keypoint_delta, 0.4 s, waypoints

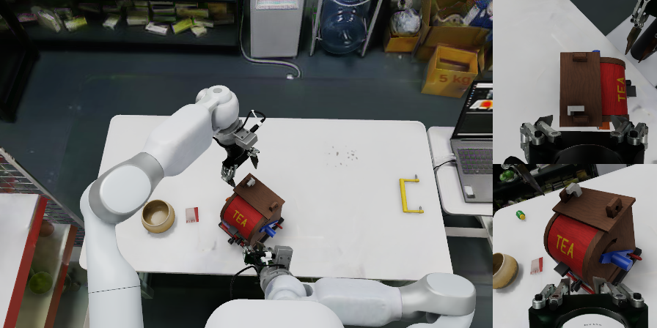R -8 1183 356, -27 71 65, 94 34 1, 34. L -23 1109 530, 19 97 -18, -68 -1 -73, 88. Camera 1338, -2 89 46, 100 2 0

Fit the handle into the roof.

R641500538516508506528498504 L500500500501501499501501499
